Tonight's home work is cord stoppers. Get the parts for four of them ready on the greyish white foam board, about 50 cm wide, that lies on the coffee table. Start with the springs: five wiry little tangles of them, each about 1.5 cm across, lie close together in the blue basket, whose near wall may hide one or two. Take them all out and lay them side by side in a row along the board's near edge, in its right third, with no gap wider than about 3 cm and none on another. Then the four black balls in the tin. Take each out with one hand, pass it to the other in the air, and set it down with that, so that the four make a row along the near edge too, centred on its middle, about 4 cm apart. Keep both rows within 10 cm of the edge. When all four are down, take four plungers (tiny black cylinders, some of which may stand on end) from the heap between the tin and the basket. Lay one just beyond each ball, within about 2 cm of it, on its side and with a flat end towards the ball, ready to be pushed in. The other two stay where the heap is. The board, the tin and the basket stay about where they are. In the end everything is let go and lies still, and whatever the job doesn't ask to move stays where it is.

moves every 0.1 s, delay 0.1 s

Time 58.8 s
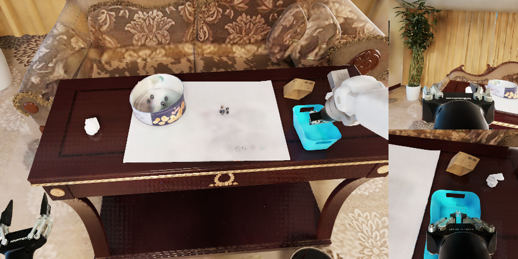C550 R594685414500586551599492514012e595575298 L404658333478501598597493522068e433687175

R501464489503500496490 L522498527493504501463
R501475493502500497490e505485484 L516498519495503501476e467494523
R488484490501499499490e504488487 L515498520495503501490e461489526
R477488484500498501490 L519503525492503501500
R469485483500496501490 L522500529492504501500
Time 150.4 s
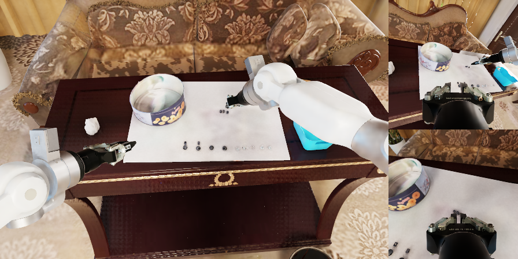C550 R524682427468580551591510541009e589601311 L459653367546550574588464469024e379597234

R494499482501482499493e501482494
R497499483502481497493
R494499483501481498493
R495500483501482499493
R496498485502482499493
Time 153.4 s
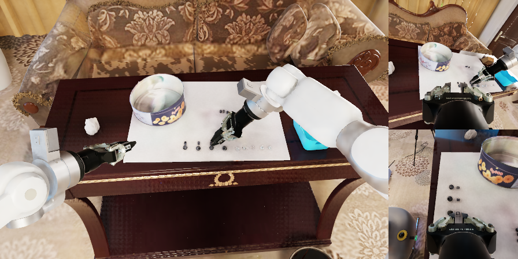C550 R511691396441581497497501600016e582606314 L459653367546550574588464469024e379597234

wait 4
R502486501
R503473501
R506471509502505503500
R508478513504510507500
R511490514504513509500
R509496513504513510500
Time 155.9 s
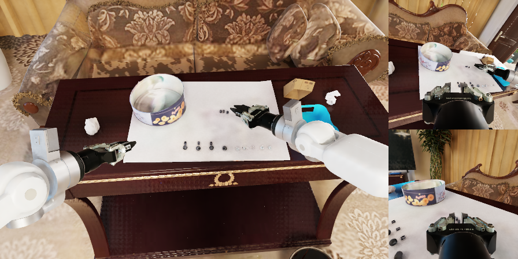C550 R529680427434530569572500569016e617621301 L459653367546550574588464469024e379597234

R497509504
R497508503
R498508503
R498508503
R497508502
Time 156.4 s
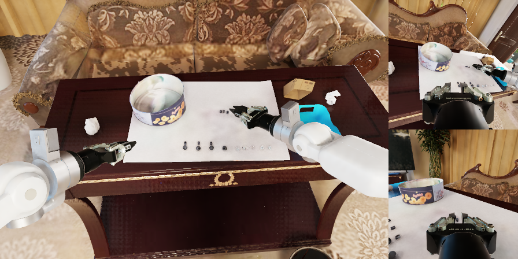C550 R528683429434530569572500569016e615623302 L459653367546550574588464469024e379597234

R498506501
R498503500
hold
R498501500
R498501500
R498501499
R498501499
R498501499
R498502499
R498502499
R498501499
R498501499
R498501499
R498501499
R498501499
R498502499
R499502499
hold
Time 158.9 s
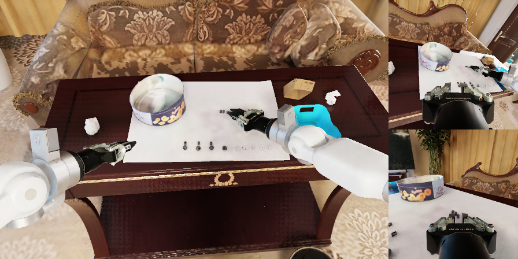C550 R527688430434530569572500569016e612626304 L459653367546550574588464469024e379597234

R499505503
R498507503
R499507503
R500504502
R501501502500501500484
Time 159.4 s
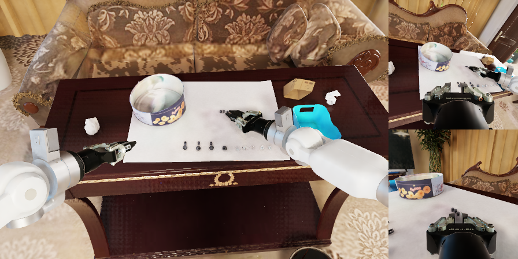C550 R526691431434530569572500569016e610628305 L459653367546550574588464469024e379597234

R501500501500501500484
R500500501500500499492
R500500500500500500495
R500500500500500500495
R500500501500500500495
R500500501
R500500500
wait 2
R506489494
R511478487
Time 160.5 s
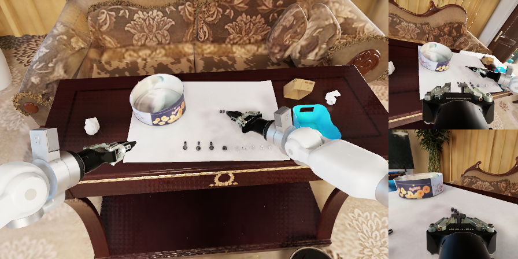C550 R526691431434530569573501569007e610627305 L459653367546550574588464469024e379597234

R510476484496503498495
R503482480492506496495
R493487479489508496495
R492492480487509496495
R490494481486509495495
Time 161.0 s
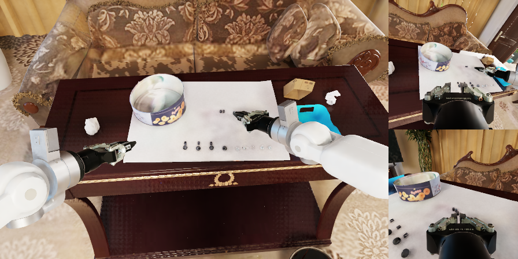C550 R530684423445544571580505559007e618617300 L459653367546550574588464469024e379597234

R491493483487509495495e498490501
R489493483487509495495e494492504
R489495482487509496495
R489494483487509495495
R491495484487509495495
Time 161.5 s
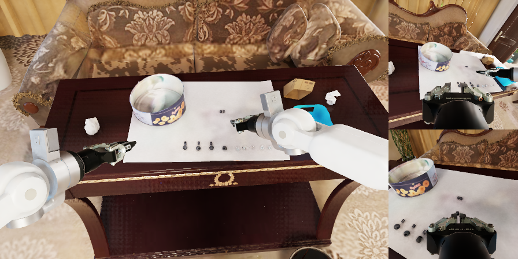C550 R528684413464567565591510541007e615611301 L459653367546550574588464469024e379597234

R490494485488509495495
R494495486487510495495
R494494487487510495495e471477512
R495493488488511494495e468477512
R498495489488511493495
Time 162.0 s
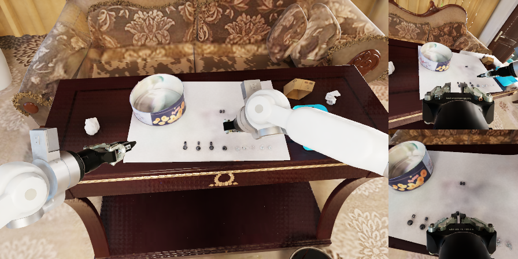C550 R524684402481585550597509521007e603604307 L459653367546550574588464469024e379597234

R497498489487510494495
R498503491488510495495
R498505493490509495495
R501505496494505497495e488519508
R498508499
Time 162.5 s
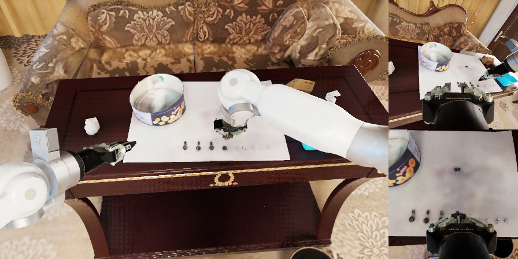C550 R522685396498595532600501504007e589602312 L459653367546550574588464469024e379597234

R501509501
R501509501
R501508500e503517502
R501508500e504519502
R499509498
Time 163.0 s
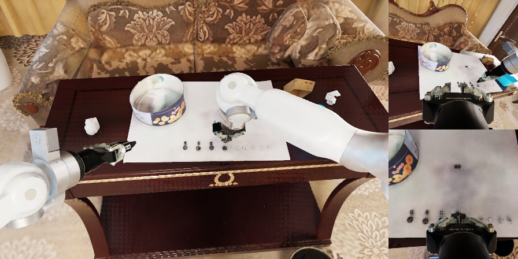C550 R522689396498595532600501503007e589608313 L459653367546550574588464469024e379597234

R500507499
R501504500500500500514
R501502500500500500510
R501502500500501500507
hold
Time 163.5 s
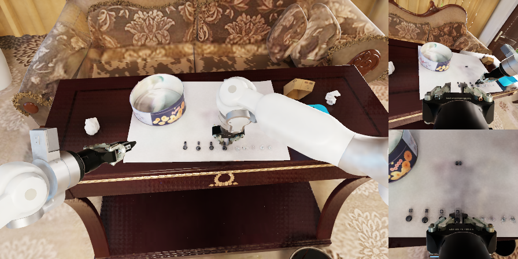C550 R521691395498595531600501503016e590611313 L459653367546550574588464469024e379597234

hold
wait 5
R501488498
R501475496
R505461489503497500535
R509457481506494501535
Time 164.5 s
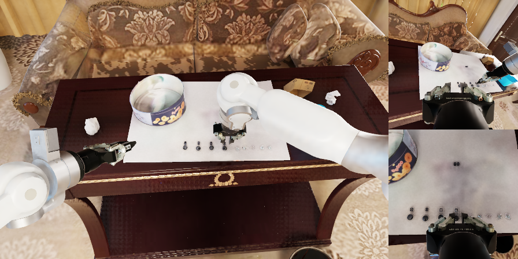C550 R523686393498595531600501503021e592609312 L459653367546550574588464469024e379597234

R513467475508492502525e545491478
R514478472509490501507e547496475
R512485470508490502500
R513484471508490502500
R514484471508490502500
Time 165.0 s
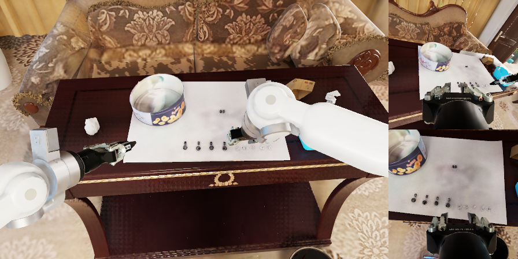C550 R531674381491590543599502516050e613605301 L459653367546550574588464469024e379597234

R514484471508490501500
R512485472508491501500e533496466
R510486475507492502500e528494468
R510489480506493501500
R509492484504495500500
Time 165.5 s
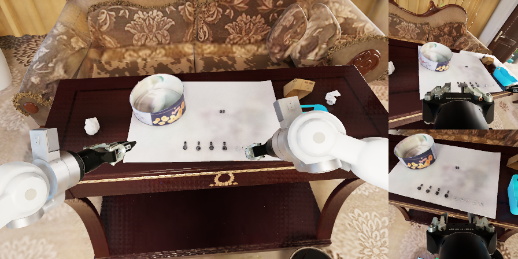C550 R539667369481583552595502531050e631604286 L459653367546550574588464469024e379597234

R506493487503496501500
R504492490503496501500
R503493492503497500500e508490485
R502494494503498500500e505487487
R504495495502498500500
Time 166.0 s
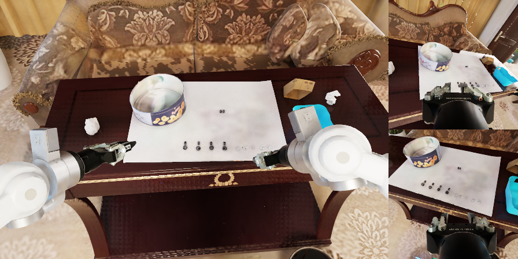C550 R543665364477580555593501537050e637604278 L459653367546550574588464469024e379597234

R504496494502498501500
R503495494502498500500
R502496495502498500500e504492490
R500496498e501491493
R501498499
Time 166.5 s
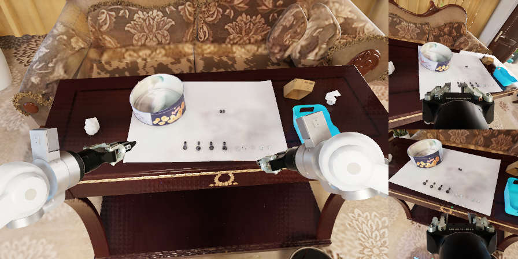C550 R545664361475579556592501539050e640602273 L459653367546550574588464469024e379597234

R499498500
R499498501
R500498501
hold
hold
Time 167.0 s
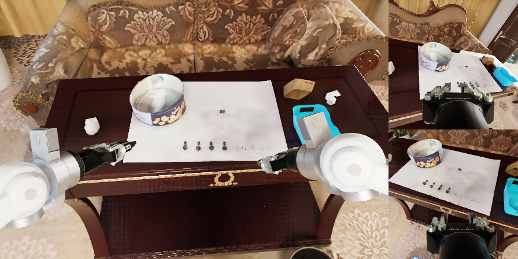C550 R545663361475579557592501539050e640602273 L459653367546550574588464469024e379597234

hold
hold
hold
hold
hold
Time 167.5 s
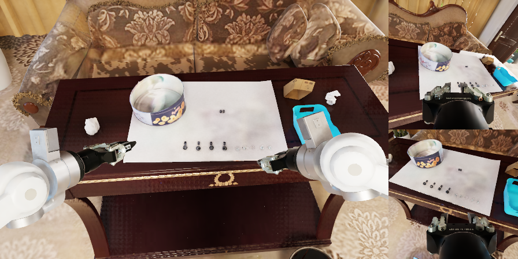C550 R545663361475579557592500540050e640601273 L459653367546550574588464469024e379597234

hold
hold
hold
hold
hold
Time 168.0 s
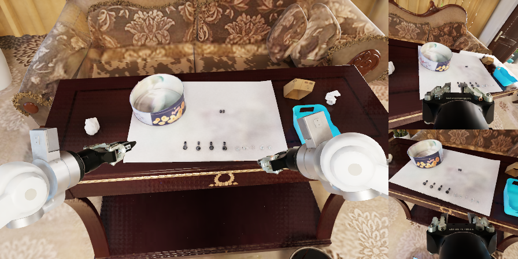C550 R545663361475578557592500540050e640601273 L459653367546550574588464469024e379597234

done
